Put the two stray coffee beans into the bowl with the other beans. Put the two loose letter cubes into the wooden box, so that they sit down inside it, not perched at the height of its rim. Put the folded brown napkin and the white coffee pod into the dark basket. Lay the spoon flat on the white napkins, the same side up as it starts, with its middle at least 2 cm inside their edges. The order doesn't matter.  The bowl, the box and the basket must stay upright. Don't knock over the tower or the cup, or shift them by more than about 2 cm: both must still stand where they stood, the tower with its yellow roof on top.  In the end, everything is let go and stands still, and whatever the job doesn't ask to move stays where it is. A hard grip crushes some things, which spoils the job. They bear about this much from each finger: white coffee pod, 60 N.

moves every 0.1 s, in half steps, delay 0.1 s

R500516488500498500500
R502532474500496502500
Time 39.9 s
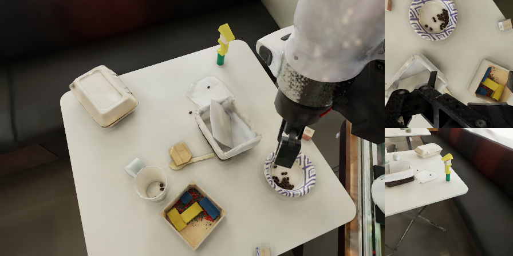C564 R545609295509599494467497406088e654517278

R501568446502490504490
R503596420502486506490
R505618396502480506482
R507628382500478508490
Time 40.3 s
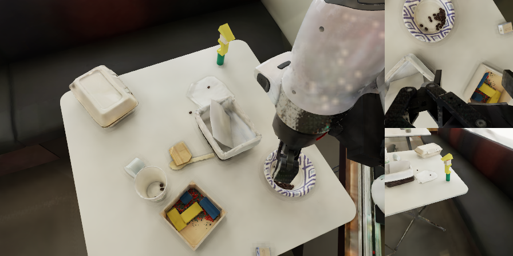C564 R545619288508600496472498404077e653517278

R509630374502476508481
R509628374502476510489
R509628372502476510490
R507628374502478508500
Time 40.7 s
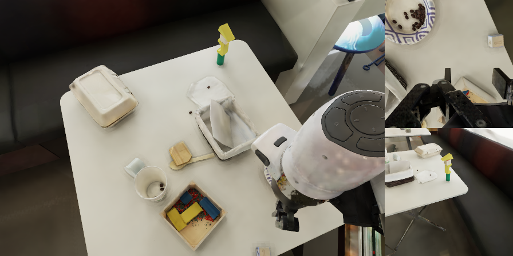C564 R547639269504600499488499401056e648517277

R505626382500480506500
R503626392502484506500
R497616420502488504500
R495608442502492502500
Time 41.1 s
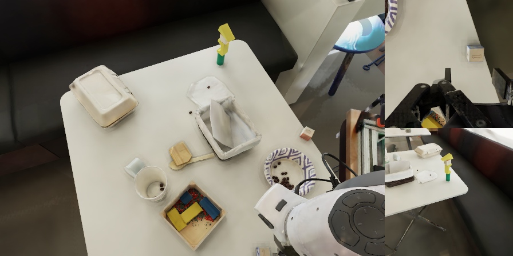C564 R549657252501600500499500400056e636517275

R494584466
R492564482
R488536488
R486516492
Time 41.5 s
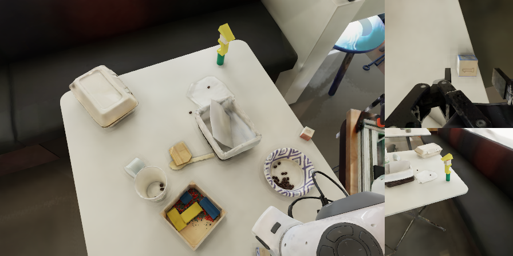C564 R550670247501600500503500400056e624520275

R484502496
R484498498
R484496500
R486498500
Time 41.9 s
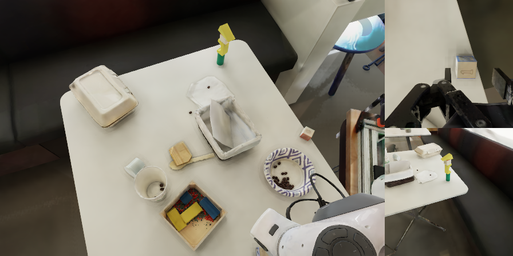C564 R549671246501600500503500400056e621521275

R490498500
R494500500
R496502500
hold
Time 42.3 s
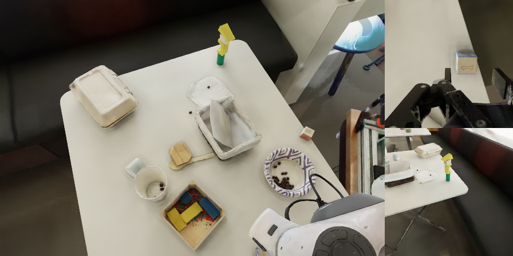C564 R548671246500600501502501400056e621521275

hold
hold
hold
hold
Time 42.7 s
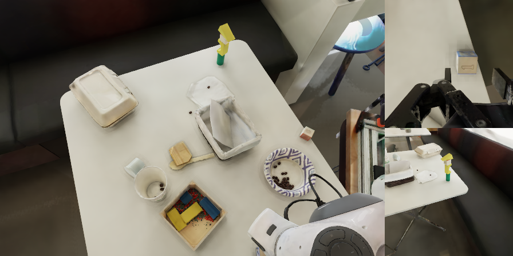C564 R548671246500600501502501400056e620521275

hold
R496516498
R492532496
R494550496
R496562496
R498560496
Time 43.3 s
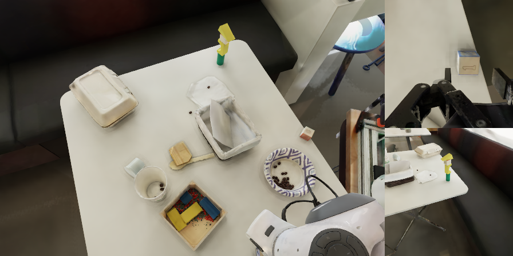C564 R547675246499600501502501400056e616523276

R498554494
R500540496
R502528498
R502516498
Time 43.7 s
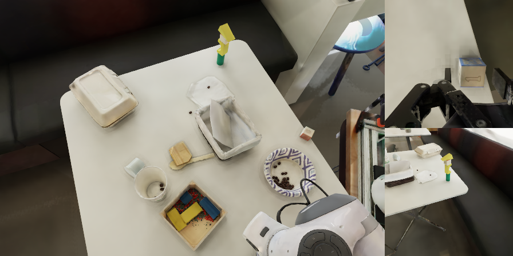C564 R547683246500600501502501400056e609526276

R500506498
hold
hold
R500498500500500502460
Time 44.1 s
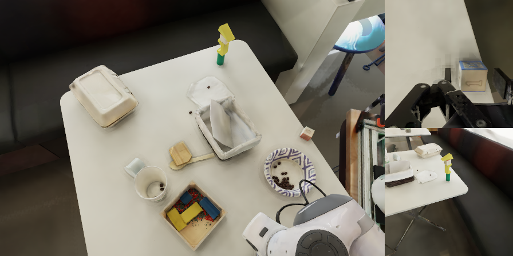C564 R548684246500600501502501400056e607527276

R500498500500500502460
R502498500500500500460
R502498500500502500460
R502498502500502500466
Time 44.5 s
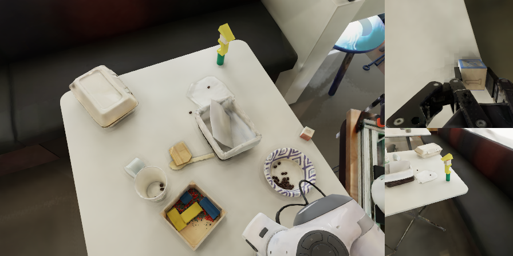C564 R547684246500600501502501400032e607527276

R504498502500500500470
R504498502500500500470
R504498502500500500470
R504498502
R504498502
R504498502
R504498502
R504498502
R504498502
R502498500
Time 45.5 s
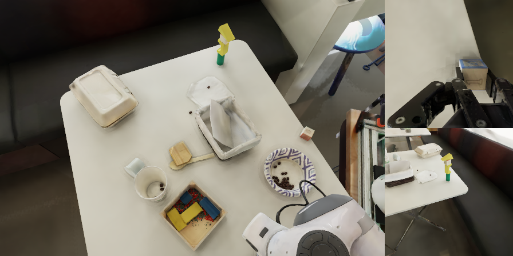C564 R547684246500600501502501400030e607527276

hold
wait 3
R498488500
R498476500
R496454500500496500490
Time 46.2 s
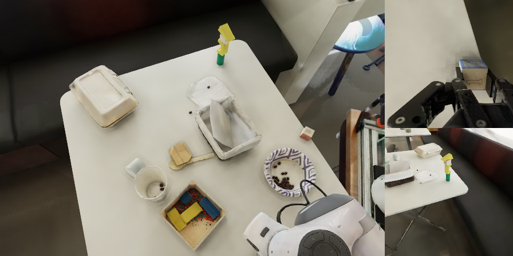C564 R547684246499600501501501400030e608526276

R496436502500490498490
R466416514500472496490
R436404529500456496490
R394406541498438496490
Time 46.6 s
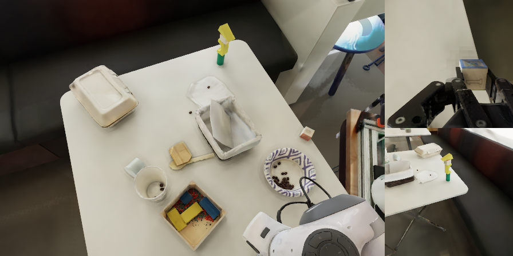C564 R545676246499600500508500400030e614524276

R364414545496426496490
R346432544494420494490
R338446542492416492490
R342470534492424490490
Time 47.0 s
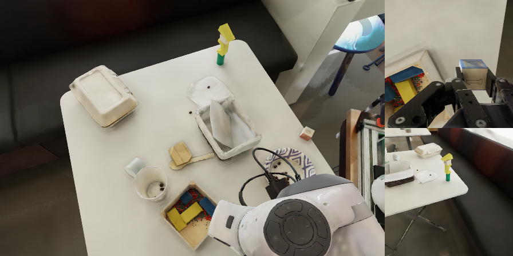C564 R527661254497600500542502409030e616523279

R344488528490432490490
R370522519492448492490
R394550515494462492490
R430562511496476492490
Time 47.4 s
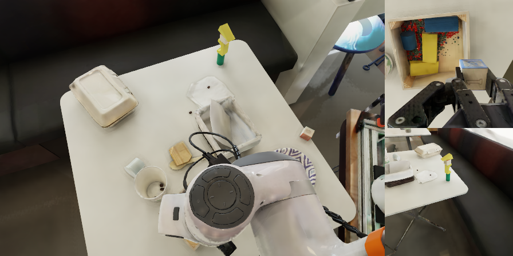C564 R508656259498600497567499426030e606527282

R456564506498484494490
R470546506500490494490
R476526508500492496490
R478512508500494498490
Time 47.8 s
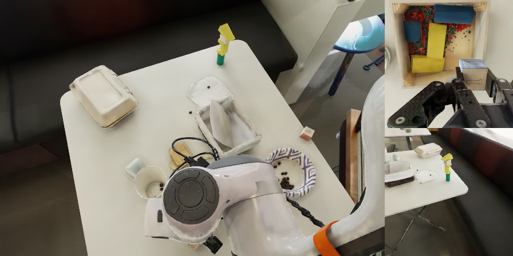C564 R503663259501600496571496430030e598532284

R480506508500494500490
R482508510500494500490
R484508510500494498490
R486510508
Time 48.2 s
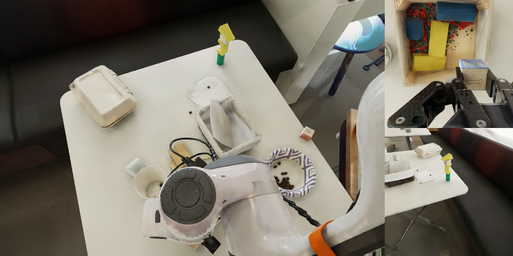C564 R502663259501600496572496431030e597533285

R490508506
R496506502
hold
R502498496
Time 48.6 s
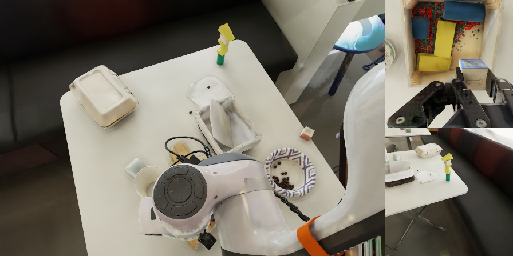C564 R500665261502600496573496432030e596535286

R502496496
R504496498
R504498500
R504498502
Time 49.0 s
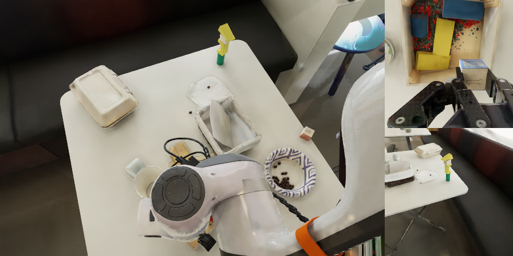C564 R500665260502600495573495432030e595535286

R504498502
R504498502
R504498502
R504498502
R504498502
R504498502
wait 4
R498518500
R494538498502500498490
R492560498
R488578496
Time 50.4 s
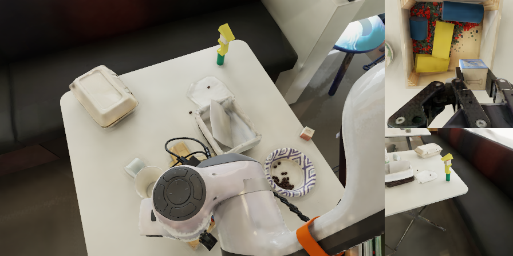C564 R501666260503600496574495433030e595535286

R482582496
R478578494
R480562492
R484548492
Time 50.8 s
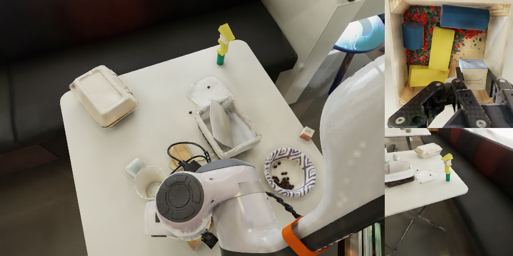C564 R503675261505600496574494433030e591539287

R482532492502504504490
R480522492502504506490
R478516492502504506490
R480516494502504506490
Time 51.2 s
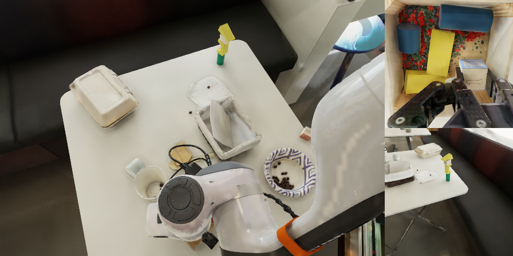C564 R503678261505600496574493433030e589540287

R480516494502504504514
R480516496502504504509
R484514494500502504509
R486512494500502502508
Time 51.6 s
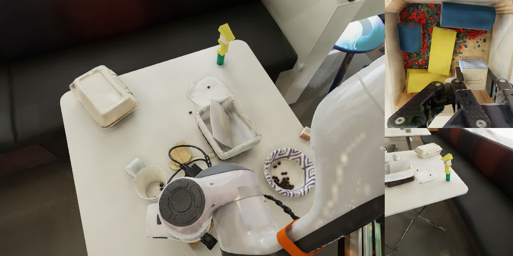C564 R502679261504600497573495432034e589541286

R490508498
R492502500
R496500500
hold
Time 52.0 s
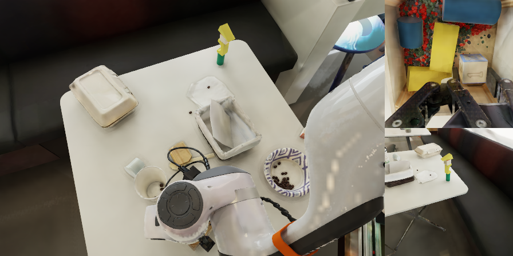C564 R500680260503600497573496432039e588542286

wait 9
R504498500
hold
R504498500
R504498502
hold
hold
hold
hold
hold
R504486500
R508476502
R508458502
R508444500
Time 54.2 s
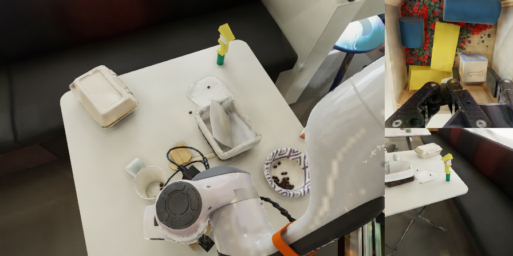C564 R500679260503600497573496432039e588541286

R504424500498508500500
R500408502496516502500
R478390514494538502511
R458376528492556502511
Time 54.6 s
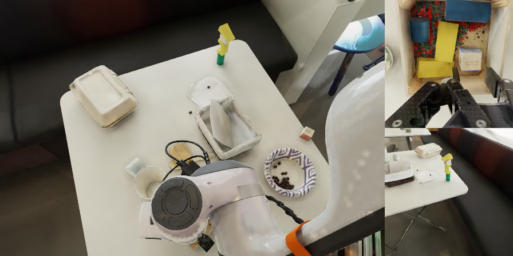C564 R499669261502600499570497429040e593537285

R429390553490576502520
R403408575488588502511
R389444593486596502521
R383474601482600500512
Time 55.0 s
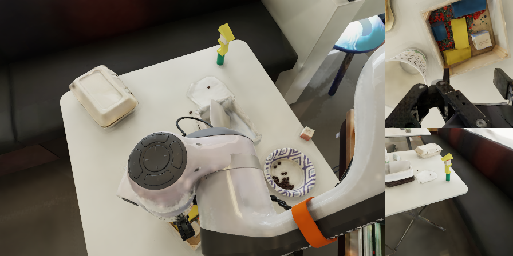C564 R490651270499600497540498408060e597534286

R379504605480600500517
R377522607478602498509
R379542611478598496507
R381554615478596496500
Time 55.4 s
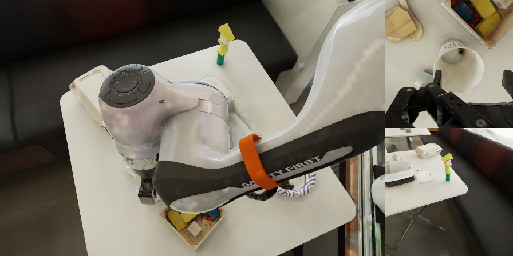C564 R476647288495600493489492401078e591539291

R393572603480584498500
R405588591480574498500
R425596557484554498500
R440598531486538498500
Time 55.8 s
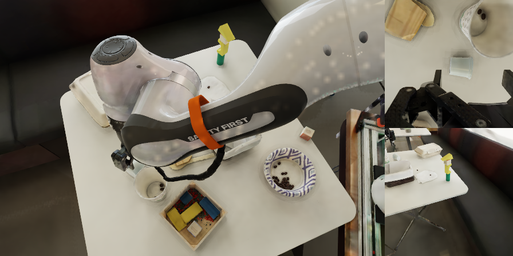C564 R465655305492599489449486415078e582551296

R452582506490522500500
R460564494492512502500
R464538494494508504500
R468520494494506506500
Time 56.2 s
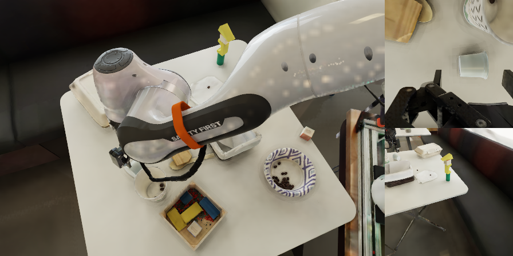C564 R461667308494599487440486421078e577560298

R472510494496504506500
R474508494496504506500
R478510494496504506500
R480512496496504506500
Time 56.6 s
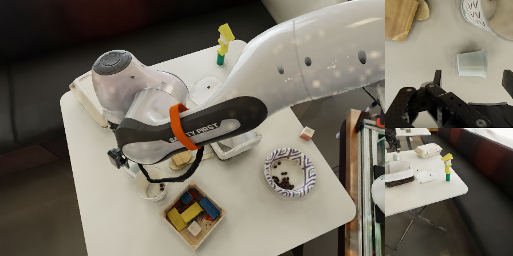C564 R460667308493599487440485422078e576561298

R482514498496502504500
R486512502
R490508502
R494502502
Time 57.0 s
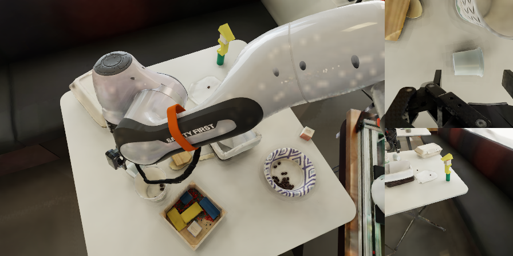C564 R458669307491598485438483423078e575563298

hold
hold
R502496500
R504498500
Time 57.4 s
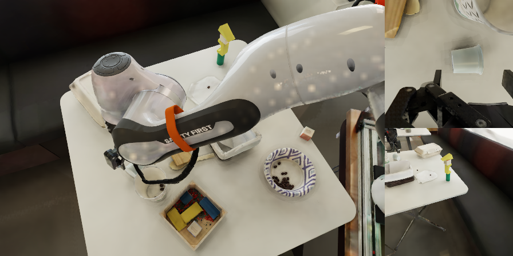C564 R457669307490598485438482423078e575564298

R506500500
R506500500
R506500500
R506500500
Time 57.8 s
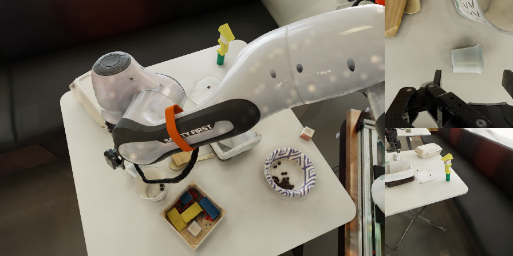C564 R457669307490598485439482423078e575564298

R506500500
R506500500
R506500500
R506500498
R506500498
R504498500
R504498500
R502496500
R502496500
R494516496502496502500
R488536492504490504500
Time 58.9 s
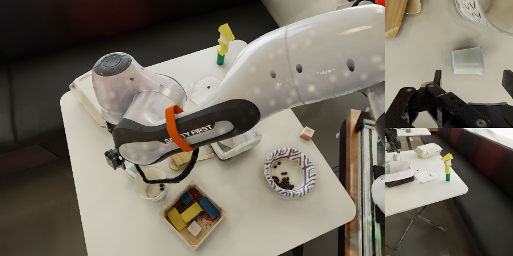C564 R457669307491598485439482423078e574564298

R484560488504490504500
R478578488504494504500
R476580490504498504500
R474574494
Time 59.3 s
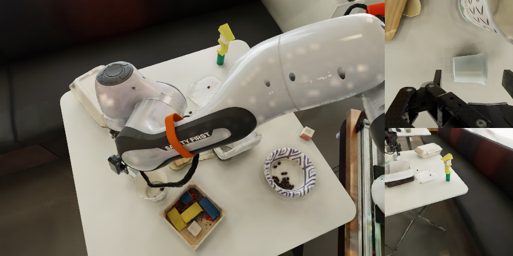C564 R458675305491598485442483420078e573566298

R474556498504498506500
R476540500504500506500
R476524502504500506500
R476514502
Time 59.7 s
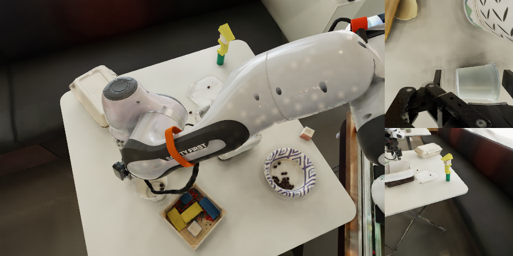C564 R458683304491598485442483420078e572570297

R476510502
R478508502
R478508502
R480508502
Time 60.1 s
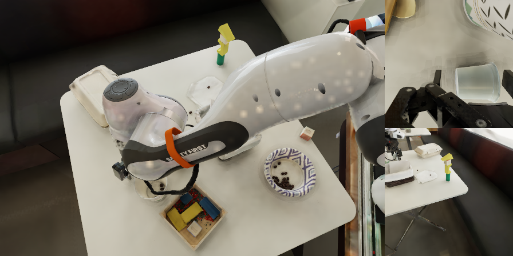C564 R457684304490598485442482420078e571571297

R486508504502500502460
R492508504502500500460
R496504506502500500460
R498500504502500500460
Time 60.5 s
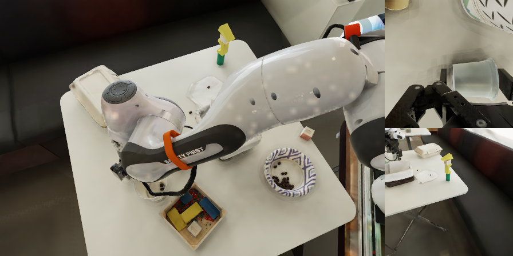C564 R455685304489598486443482420061e571573297

R502498502500500498460
R502496500500500498460
R504498500500500498460
R506500498500502498460
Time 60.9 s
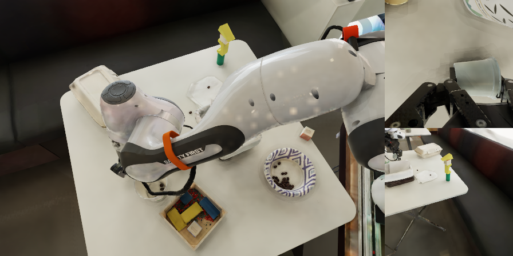C564 R455685305489598487443482419045e571574297

R506500498498502498460
R506500498
R506500498
R506498498
R504498498
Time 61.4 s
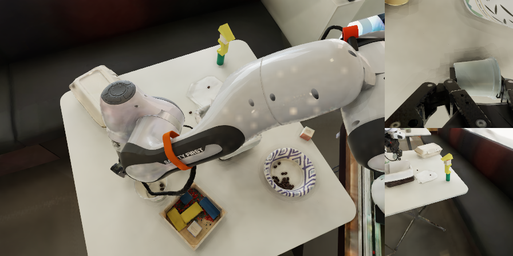C564 R455685305489598487443483420045e571574297

R504498498
hold
hold
hold
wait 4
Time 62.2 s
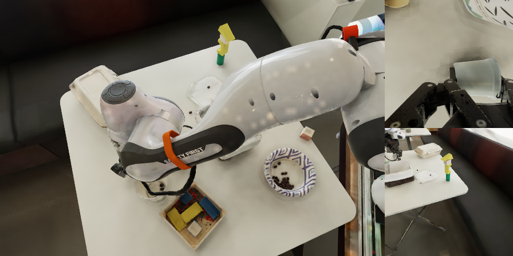C564 R455685305489598486443483420045e571574297

hold
R506486500
R512476502
R514458506
R516442508
R522412520500490498490
